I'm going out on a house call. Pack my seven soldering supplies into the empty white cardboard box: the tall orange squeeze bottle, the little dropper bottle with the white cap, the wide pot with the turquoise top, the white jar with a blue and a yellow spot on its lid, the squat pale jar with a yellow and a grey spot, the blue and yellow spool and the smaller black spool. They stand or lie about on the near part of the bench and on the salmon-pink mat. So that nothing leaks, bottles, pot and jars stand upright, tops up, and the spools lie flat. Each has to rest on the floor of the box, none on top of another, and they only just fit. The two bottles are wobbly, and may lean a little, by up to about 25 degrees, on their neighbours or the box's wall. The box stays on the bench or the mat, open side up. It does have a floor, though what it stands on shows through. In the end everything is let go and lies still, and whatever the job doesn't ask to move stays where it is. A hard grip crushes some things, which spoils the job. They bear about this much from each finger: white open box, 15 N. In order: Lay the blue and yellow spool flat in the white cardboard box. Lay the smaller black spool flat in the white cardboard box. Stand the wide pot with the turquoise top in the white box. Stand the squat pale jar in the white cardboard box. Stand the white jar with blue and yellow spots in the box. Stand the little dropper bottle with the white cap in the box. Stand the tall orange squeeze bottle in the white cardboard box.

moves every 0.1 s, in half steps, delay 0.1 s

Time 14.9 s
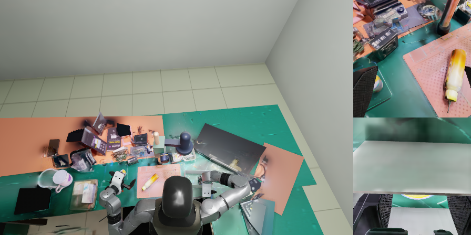C558 R549792321501600508400501501043e581718301 L443753322538558572590497456082e439750258

R500500500500500500505
hold
hold
hold
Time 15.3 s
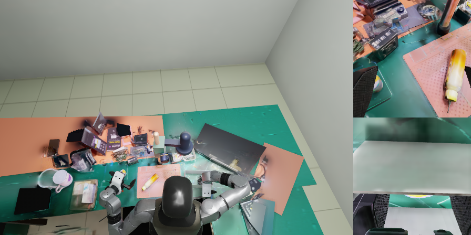C558 R549792321501600508400501501048e581718301 L443753322538558572590497456082e439750258

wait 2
R500490500
R500480500
R500456500
R498438496
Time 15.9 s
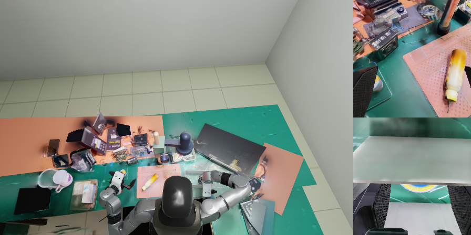C558 R550790322502600509400502501048e582716300 L443754322538558572590497456082e439750258

R496430496
R494432492
R507448472494500502500
R520460453492502502500
